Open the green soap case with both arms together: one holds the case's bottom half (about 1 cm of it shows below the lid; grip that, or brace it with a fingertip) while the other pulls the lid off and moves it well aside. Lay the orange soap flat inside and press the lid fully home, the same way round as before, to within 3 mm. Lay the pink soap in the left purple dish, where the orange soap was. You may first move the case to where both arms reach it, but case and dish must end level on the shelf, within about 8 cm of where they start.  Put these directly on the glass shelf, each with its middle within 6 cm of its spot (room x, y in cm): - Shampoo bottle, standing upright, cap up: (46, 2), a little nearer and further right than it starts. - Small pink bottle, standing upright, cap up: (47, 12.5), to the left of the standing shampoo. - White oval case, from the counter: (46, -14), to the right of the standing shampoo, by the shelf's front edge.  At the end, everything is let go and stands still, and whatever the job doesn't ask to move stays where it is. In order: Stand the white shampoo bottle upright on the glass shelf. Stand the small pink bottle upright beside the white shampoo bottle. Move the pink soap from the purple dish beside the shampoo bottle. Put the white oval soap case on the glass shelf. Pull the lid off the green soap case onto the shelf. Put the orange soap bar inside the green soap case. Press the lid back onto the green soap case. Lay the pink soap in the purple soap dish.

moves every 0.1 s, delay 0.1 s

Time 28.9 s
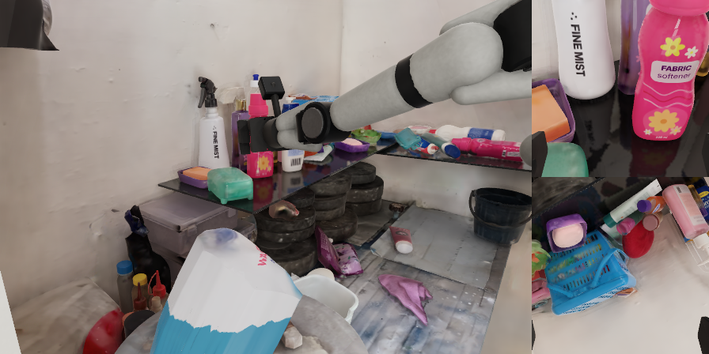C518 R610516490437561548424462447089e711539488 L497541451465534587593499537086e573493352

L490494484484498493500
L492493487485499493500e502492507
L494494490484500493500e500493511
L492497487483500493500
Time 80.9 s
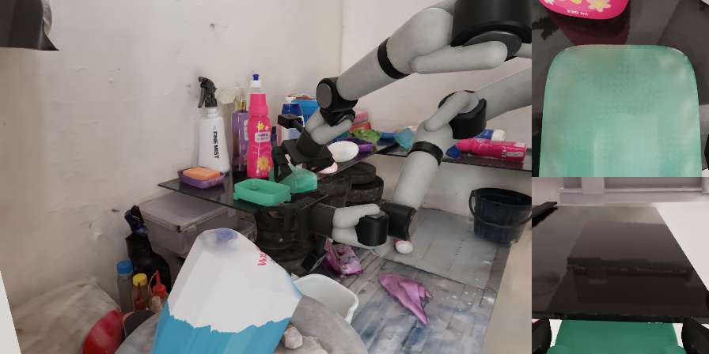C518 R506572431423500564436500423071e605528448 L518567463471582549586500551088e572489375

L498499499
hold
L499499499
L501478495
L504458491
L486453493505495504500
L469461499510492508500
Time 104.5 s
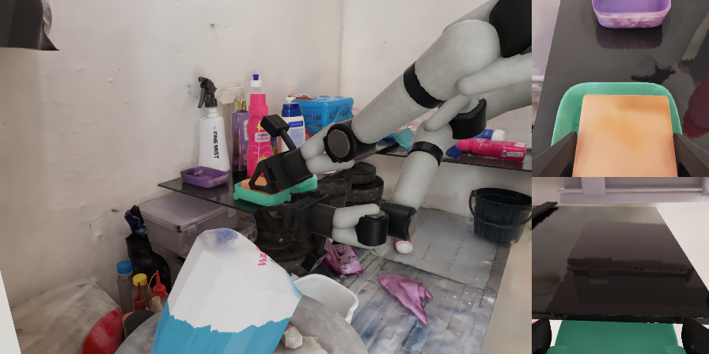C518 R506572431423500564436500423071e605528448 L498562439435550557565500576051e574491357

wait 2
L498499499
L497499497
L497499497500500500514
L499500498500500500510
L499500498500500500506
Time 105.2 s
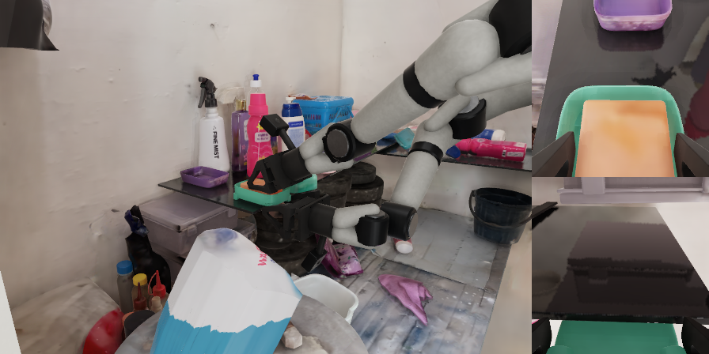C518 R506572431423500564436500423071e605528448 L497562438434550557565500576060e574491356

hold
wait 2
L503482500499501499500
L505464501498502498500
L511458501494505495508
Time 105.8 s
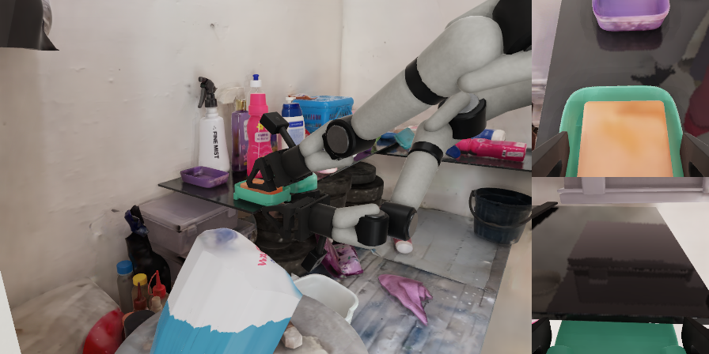C518 R506572431423500564436500423071e605528448 L498557438436553556567502574060e577489356

L518464504492509492508
L520474503490510491512
L520479502490509491508
L521480504491509491512
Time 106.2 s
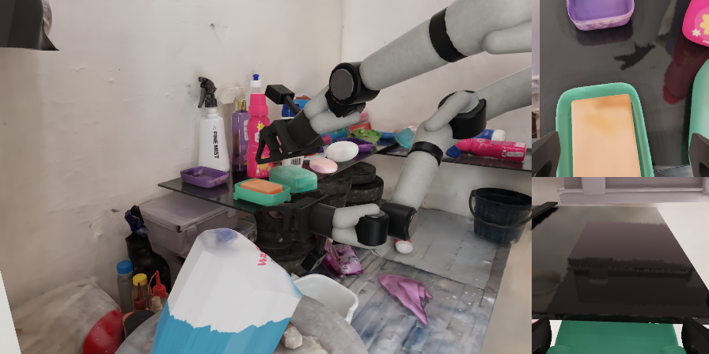C518 R506572431423500564436500423071e605528448 L506547437451568554576503565074e583483354

L523481507491510491509
L522481506490510491512
L522481505489510492508
L513487504494506495500
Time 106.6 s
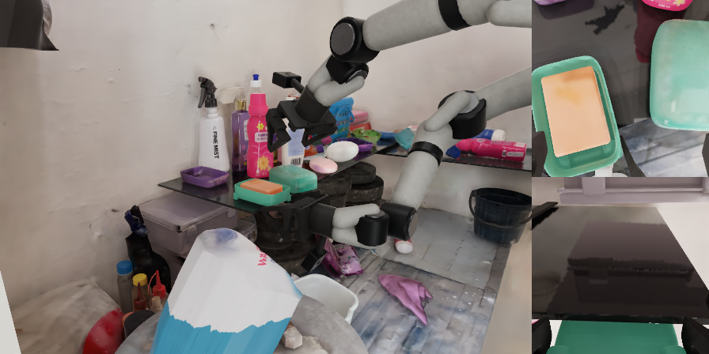C518 R506572431423500564436500423071e605528448 L515541438469581549584500554088e586480357

L505493504498502499500
hold
hold
hold
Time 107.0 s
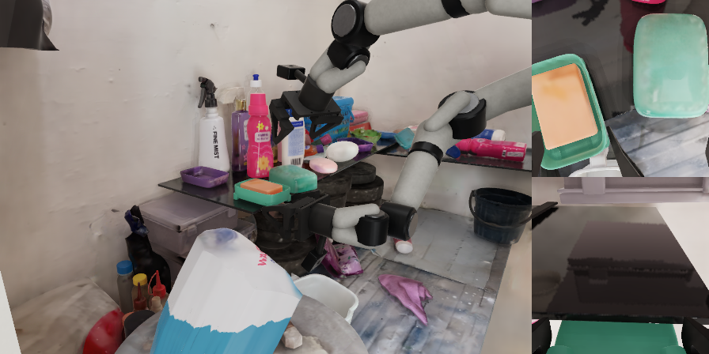C518 R506572431423500564436500423071e605528448 L516539440470582549586500552088e586478358

hold
hold
hold
L501509512
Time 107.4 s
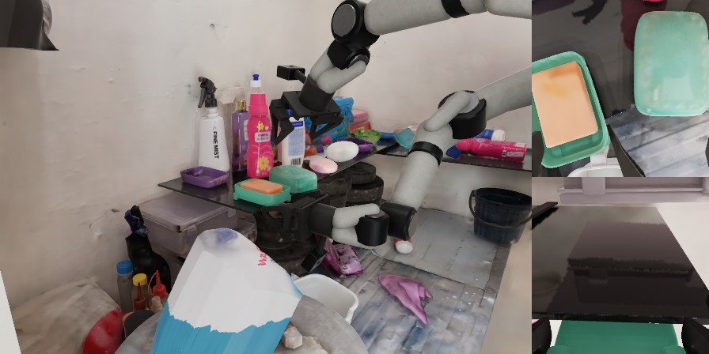C518 R506572431423500564436500423071e605528448 L516540439470582548585500552088e586479359

L503519523
L506523529
L506522529
L505521530
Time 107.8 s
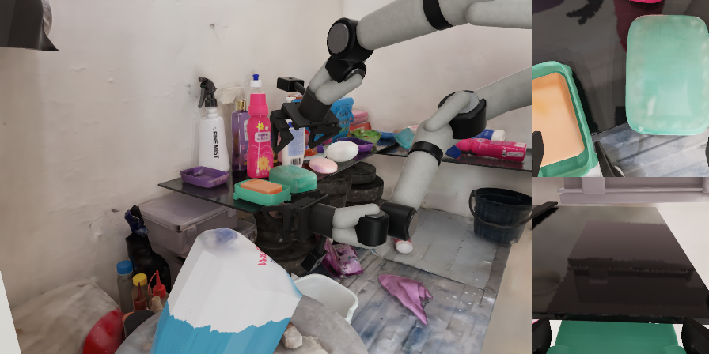C518 R506572431423500564436500423071e605528448 L517547447470583547585502552088e582480364

L505520528e484511515
L504521526e484512514
L502522522
L503521518
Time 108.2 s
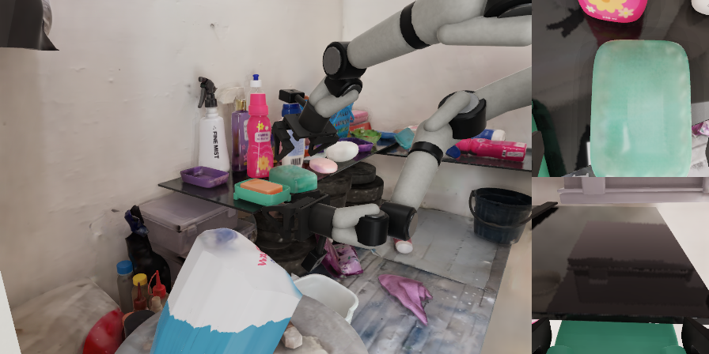C518 R506572431423500564436500423071e605528448 L518556457470583548586501552088e577484370

L500517513
L498514508
L497513506
L498508504
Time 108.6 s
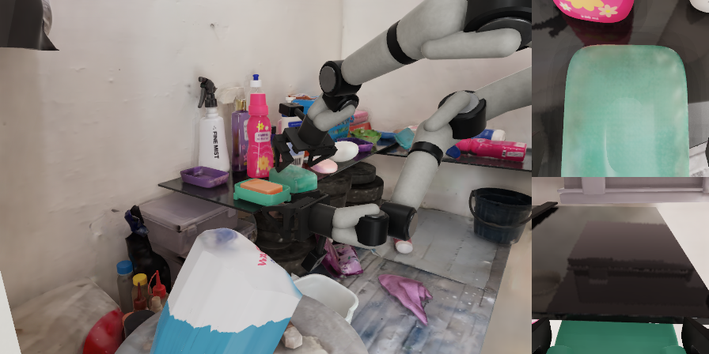C518 R506572431423500564436500423071e605528448 L518562461471583548586500552088e574486374

L498506503
L498505503
L498507503
L498507503
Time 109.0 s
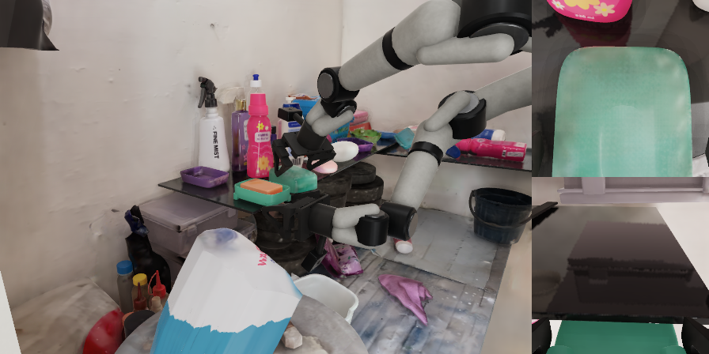C518 R506572431423500564436500423071e605528448 L518564462471583548586500552088e573488376

L497507502
L497507502
L498505501
L498503500
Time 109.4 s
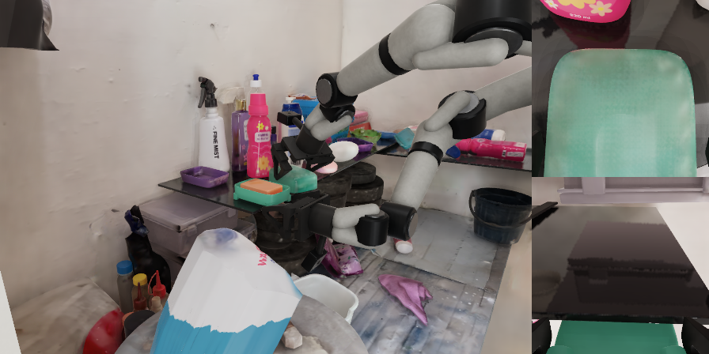C518 R506572431423500564436500423071e605528448 L518566463471583548586500552088e572489376

L498501500
L498501500
hold
hold
L499501499
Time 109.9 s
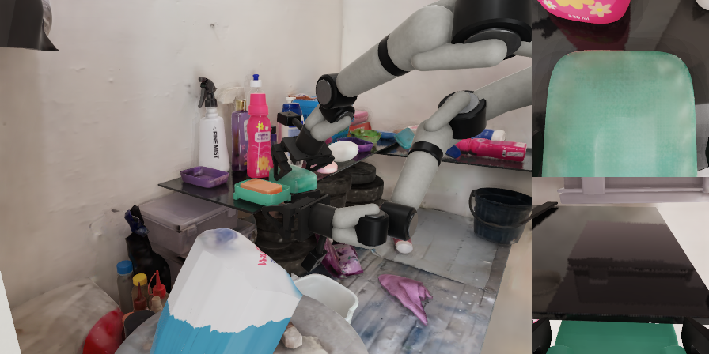C518 R506572431423500564436500423071e605528448 L517566463471582548586500552088e572489377

hold
hold
hold
L500500500500501500472
L500500500500501500472
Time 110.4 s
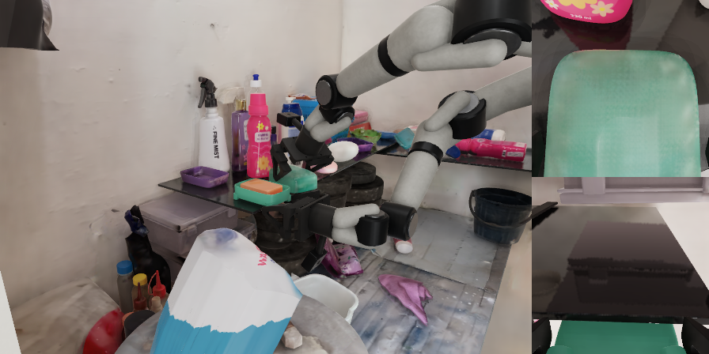C518 R506572431423500564436500423071e605528448 L517566463470582548586501552078e572489377

L500500500501500500484
L500500500501500499484
L501500500500500499484
L502477500
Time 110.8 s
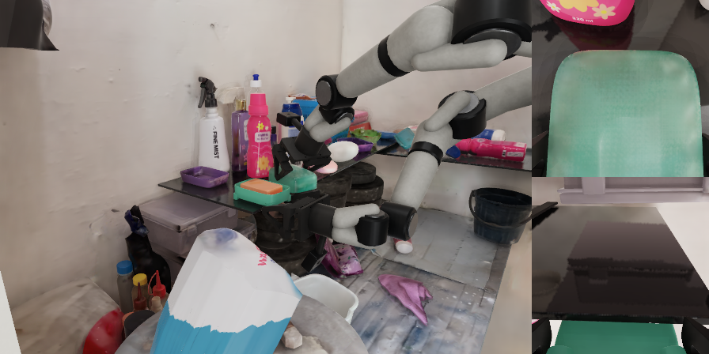C518 R506572431423500564436500423071e605528448 L517566463470582549586501551077e573488376

L500453499
L491452490504496501490
L483465480507492501490
L481486468504491499490
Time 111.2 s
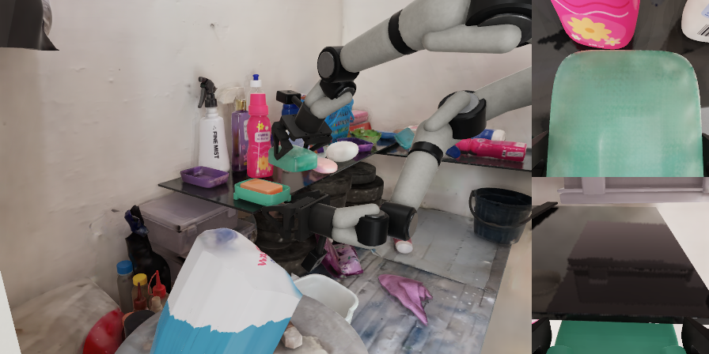C518 R506572431423500564436500423071e605528448 L514552459468581550584499555077e576485373

L482496467504491498490
L483497470505491499490
L482499470506490499490
L487499477504493499490e499505482
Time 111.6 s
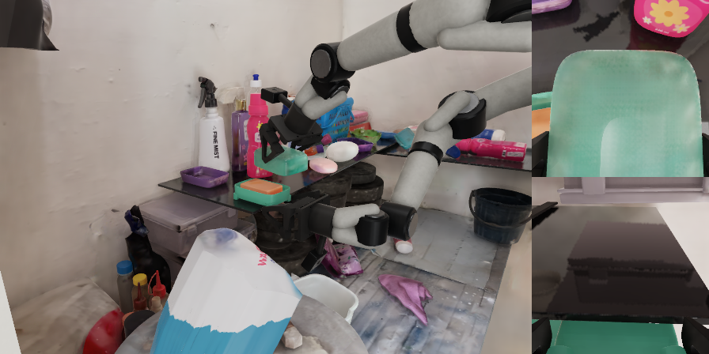C518 R506572431423500564436500423071e605528448 L507551447464579550576494564077e576485365

L489499482503494499490e498505485
L490500484503495500490
L491499485503495500490
L492498487502496500490
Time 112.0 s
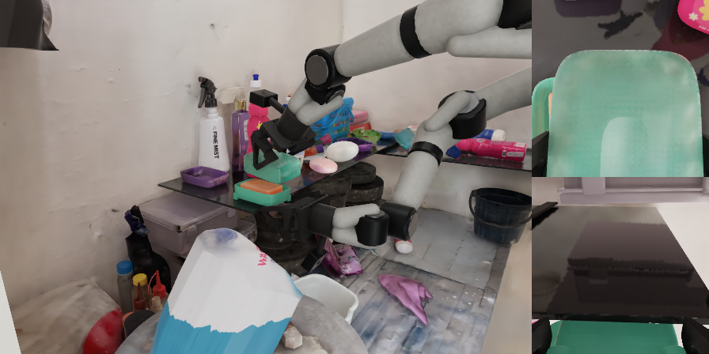C518 R506572431423500564436500423071e605528448 L503551440461577551571491569077e576486360

L493499490502497500490
L494500491502497500490
L495500492501497500490
L496500493501497499490
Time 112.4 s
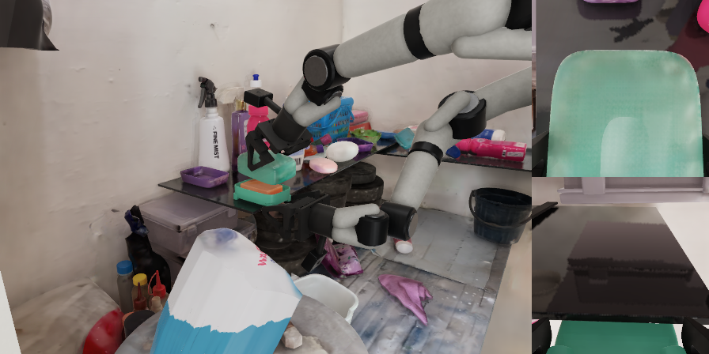C518 R506572431423500564436500423071e605528448 L501551437459576550569490572077e577487358

L496500494
L495500492502498500490
L495499492
L497500495
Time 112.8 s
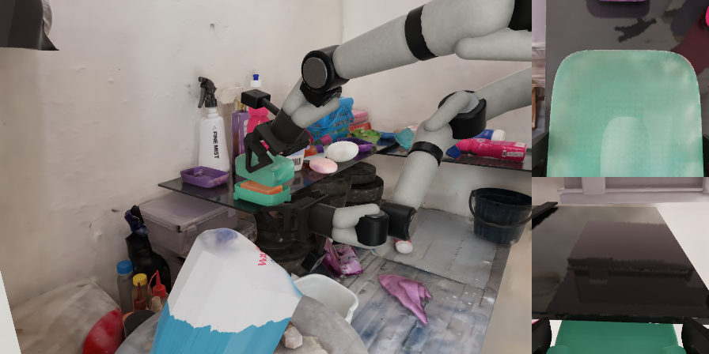C518 R506572431423500564436500423071e605528448 L499551434458576551567488573077e577487357

L500500499
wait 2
L500506500
L500513500
L501520499
